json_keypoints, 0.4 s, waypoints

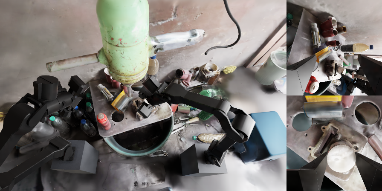R 248 -30 107, 27 35 -90, 82 -57 3, 42. L 211 251 256, 70 -36 -61, 36 -56 75, 76. Camera -126 1 835, 50 -1 -87, 2 -100 2
{"right": {"points": [215.4, -72.7, 214.3, 222.7, -12.7, 106.0, 273.9, -48.3, 107.7]}, "left": {"points": [126.8, 295.2, 328.8, 228.5, 224.7, 291.5, 193.9, 278.3, 219.6]}}

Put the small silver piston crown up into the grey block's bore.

{"right": {"points": [228.4, -55.2, 214.4, 243.4, -20.7, 99.9, 259.8, -32.1, 100.4]}, "left": {"points": [126.9, 295.3, 328.8, 228.6, 224.8, 291.6, 194.1, 278.4, 219.7]}}
